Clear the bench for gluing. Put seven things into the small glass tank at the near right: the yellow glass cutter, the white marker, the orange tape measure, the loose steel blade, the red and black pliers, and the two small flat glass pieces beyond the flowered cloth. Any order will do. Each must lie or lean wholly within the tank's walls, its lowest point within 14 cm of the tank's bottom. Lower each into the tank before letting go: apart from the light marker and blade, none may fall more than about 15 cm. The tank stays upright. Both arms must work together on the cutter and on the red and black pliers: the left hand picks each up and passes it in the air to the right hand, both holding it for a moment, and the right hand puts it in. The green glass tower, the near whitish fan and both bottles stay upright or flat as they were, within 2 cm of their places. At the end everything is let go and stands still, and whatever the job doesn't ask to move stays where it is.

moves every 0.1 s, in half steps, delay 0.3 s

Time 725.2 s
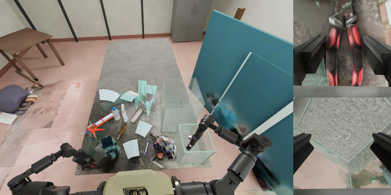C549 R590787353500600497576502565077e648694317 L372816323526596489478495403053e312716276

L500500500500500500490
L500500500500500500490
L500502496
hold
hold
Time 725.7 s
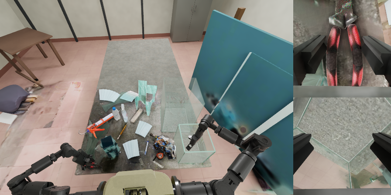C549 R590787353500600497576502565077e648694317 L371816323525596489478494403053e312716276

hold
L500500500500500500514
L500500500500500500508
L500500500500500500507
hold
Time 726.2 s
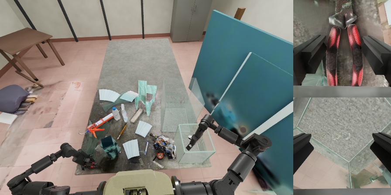C549 R590787353500600497576502565077e648694317 L371816323525596489478494403053e312716276

hold
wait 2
L500500498
L498500496
L498500496498500498500
L498500494
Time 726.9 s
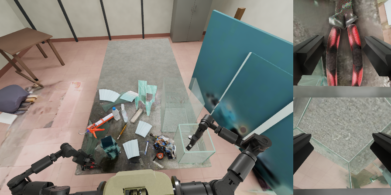C549 R590787353500600497576502565077e648694317 L372816323525596488478494403058e312716276

L498500494500500498500
L498500496
L498500494498500498500
L500500494
L500500496500500498500
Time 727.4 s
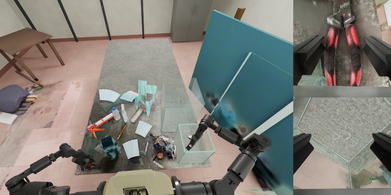C549 R590787353500600497576502565077e648694317 L371816322527596489479494402058e311714275

L500502496
L498504496
L498506498
L500504498
L500502498498500500460
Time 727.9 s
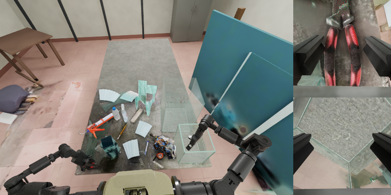C549 R590787353500600497576502565077e648694317 L371816321528595489478495403059e311713275

L500502498498500500460
L497504490496498500460
L498500496498498500460
L500500496498500500460
hold
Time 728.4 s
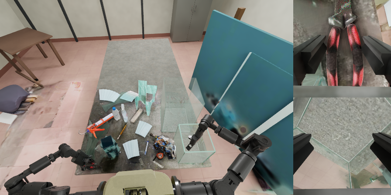C549 R590787353500600497576502565077e648694317 L371816322528595489477495403053e311713275

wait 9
L500502496
hold
hold
L500476498
L502452496
L504452500
L502458504
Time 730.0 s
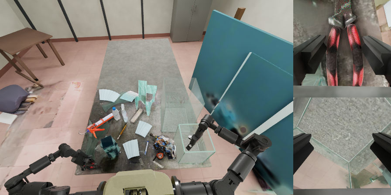C549 R590787353500600497576502565077e648694317 L371815321529595487478494403053e311712275

L500476504e500462504
L498492504
hold
hold
hold
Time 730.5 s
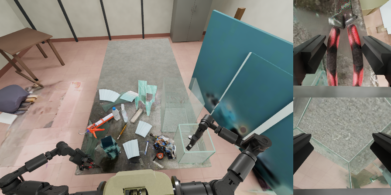C549 R590787353500600497576502565077e648694317 L372807320529595487478493403053e310703276

hold
R500476500 L502472500496500502490
R500454500 L504446500492502501490
R500426502 L514412507490504501490
R500408500 L519388507488504503490e515520539
R496396502 L535378515494498502490e515514537
R490392503 L545382519502494498490
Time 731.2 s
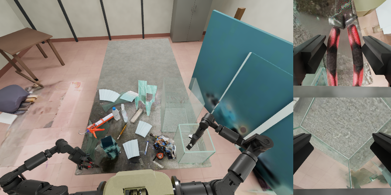C549 R590780353500600497576502565077e648691317 L372799320527595482477488403053e311702278

R478392504 L550382524506494498490
R468396504 L554384524504494500490
R451406506502492504480 L560388527504494500490
R437414507502486506480 L564390527506494498490e545490572
R419434510505474514485 L572396530506492498490e556494580
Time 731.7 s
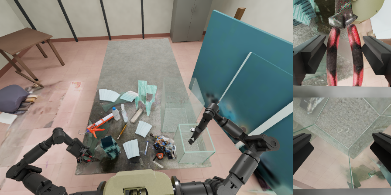C549 R587753353500600497576502565077e644681319 L382768324528594481482486403053e316701289

R405450509508464521500 L578402534506492498490
R397472510510464523500 L591420539506490498490
R389488512508464521500 L601434542508488501490e612520607
R389498512507466519500 L613466545508488501490e621532599
R389500512509468519500 L619492547508488499490
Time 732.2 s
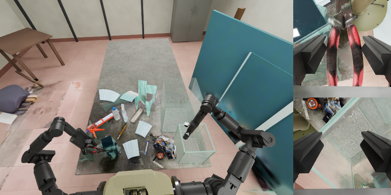C549 R567735356488599501560507580054e634674325 L401741332530595487491490401053e329697308

R389500512509470519500 L619506547506488498490
R389500512507470517500 L619510549506490498490e614522555
R387500512507470517500 L621514547504492500490e625528548
R387500510507470517500 L621516545504492500490
R389500510507470517500 L617518545504492500490
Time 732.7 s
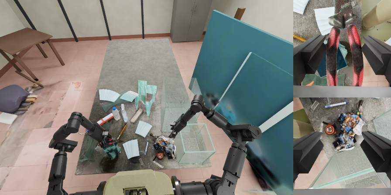C549 R538734359470595502531508595055e623677334 L430736345531595497504496400053e356700328

R391502510505472516500 L615518545504492500490e615518517
R397502508505474516500 L597516539504494500490e608524510
R403500509505476514500 L584514530502496498490
R417500508505480512500 L556510522
R429500505503484510500 L539506513502498500490
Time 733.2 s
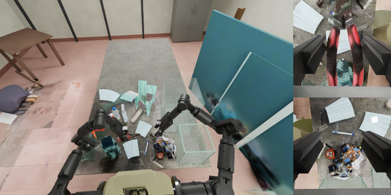C549 R509734362456590497503505600055e608682342 L460740357531595503512499401054e385704336

R452500502502488506500 L518502505e528508498
R466502501502492504500 L504500502e518512497
R482502501
R496500500
hold
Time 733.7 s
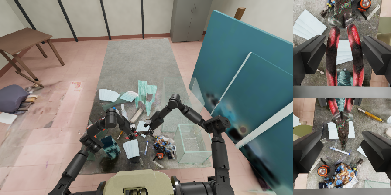C549 R491734364449586493487501599055e595685346 L471742361531595505515500401054e397705336

hold
R486516499
R474534498
R472540496
R474538496
R480532496
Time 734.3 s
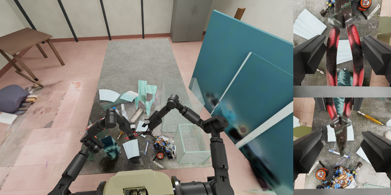C549 R488736364448585493486500599055e593687346 L471743362531595504515500401054e397706336

R484526497
R492514497500500500460
R498504498500500500460
R500500500500500500460
R500500500500500500460
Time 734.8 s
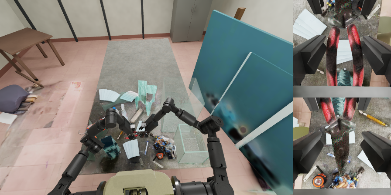C549 R482744364448585493486500599050e590691347 L471743362531595504515500401054e397706336

R500500500500500500460
R500500500500500500460
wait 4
L502500498500500500525
L500500500500500500525
L500500500500500500524
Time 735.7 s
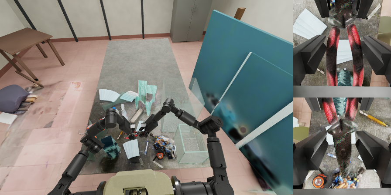C549 R482744363448585492486500599041e589691347 L471743362531595505515500401054e397706336

L500500500500500500511
hold
hold
hold
hold
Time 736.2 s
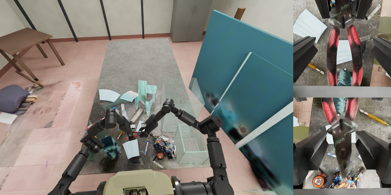C549 R482745363449585492486500599041e590691347 L471742362531595505515500401076e397706336

R528496506 L476482496
R557494512 L454464493
R591474513500502494490 L424460518500492500468
R614456509501502490490 L404464543500482500468
R618438503501502486490 L403480565500474502475e464496499
R617430497501504484490 L412494578498470502494e476502498
R617426493503504484490 L433514565498460502506
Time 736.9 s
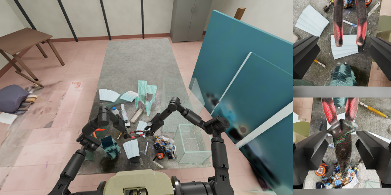C549 R496741365451587492486501599041e599689346 L460736364531595506519500402060e391704336

R619428495503502484490 L448528552500450502500
R621434493501502482490 L457572541500452502500
R621438491501504482490 L459608537500456500500e489598489
R623444487503504482490 L463628533498464500500e491610481
R627450488503504482490 L470630530498470502500
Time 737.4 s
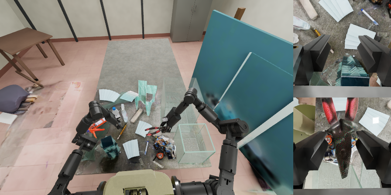C549 R527723363464593494488501599041e612676339 L441739380526595515552500415042e383707335

R629458486501504482490 L470632528498474502500
R632466482502504480490 L470634526500478500500
R634476480502504478490 L470632524500472500500
R636484478502506478490 L472630524498464502500
R630514478502506478490 L476612520498468502500
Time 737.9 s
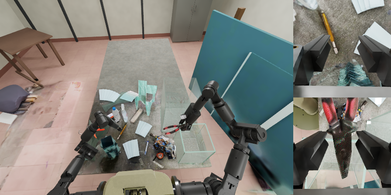C549 R561710360480598497491501600041e623667329 L432771389520596522575499434042e379731330

R624538477504506476490 L481596517498474502500
R594580483501504486490 L487568511500482500500
R563612487 L489544507500488500500
R535630493e563560461 L494520504
R516634495e549554468 L498506500
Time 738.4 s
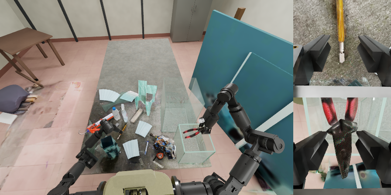C549 R593714354499600500495500600041e637668319 L426800394512596525590500456042e377746322

R506636496
R502636498
R500636498
R502636498
R502636498
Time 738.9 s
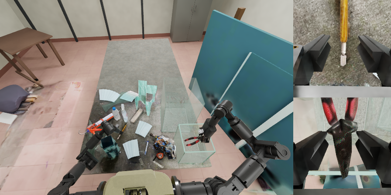C549 R600748353500600499495501600041e650682311 L425804395511596525592500460042e378748321

R502634498
R502614496
R502594496
R500566496
R500544498
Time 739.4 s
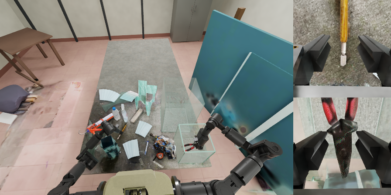C549 R600783353500600499495501600041e654693310 L425804395511596525592500460042e378748321

R500522500
R500506500
hold
hold
R502500498500500500514
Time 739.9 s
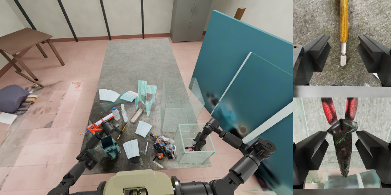C549 R600796352500600499495501600041e654698310 L425804395511596525592500460042e378748321

R502498500500500500513
R500498500500500500513
R500498500500500500508
hold
hold
hold
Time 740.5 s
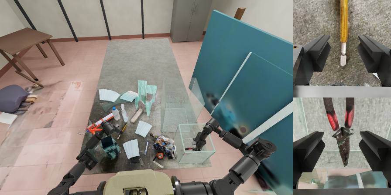C549 R600795353500600499495501600051e654698310 L425804395511596525592500460042e378748321

R500472500
R500444500
R500408502
R500382500
R492370503
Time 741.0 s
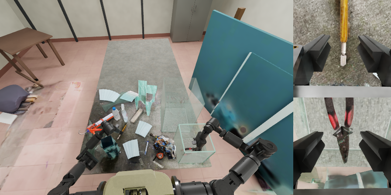C549 R600791353500600499495501600051e654696310 L425804395511596525592500460042e378748321

R488368505
R467374510
R449380512
R422400518508502499460
R404418523514504497460
